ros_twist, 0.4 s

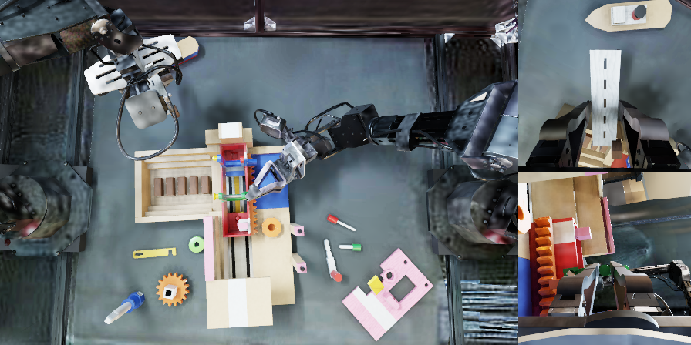R 32 9 125, -56 82 7, 13 0 99, 13. L 230 201 142, -3 -1 -100, 42 -91 0, 31. Camera 0 1 699, 12 0 -99, 1 -100 0

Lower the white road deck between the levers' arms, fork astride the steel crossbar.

right_twist: {linear: {x: 0.000, y: 0.000, z: 0.000}, angular: {x: 0.00, y: 0.00, z: 0.00}}
right_gripper: {position: 0.000}
left_twist: {linear: {x: -0.091, y: -0.122, z: 0.108}, angular: {x: 0.01, y: -0.02, z: -0.24}}
left_gripper: {position: 0.000}
